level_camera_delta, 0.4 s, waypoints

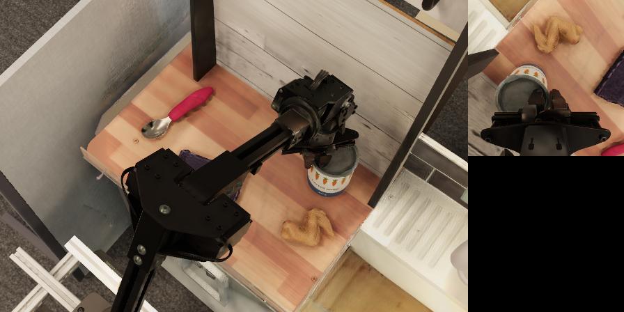R 108 804 376, -1 100 -1, -99 -1 -13, 9. Camera 887, 0 91 42, 100 0 0

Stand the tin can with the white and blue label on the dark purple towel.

R499477502500499500491
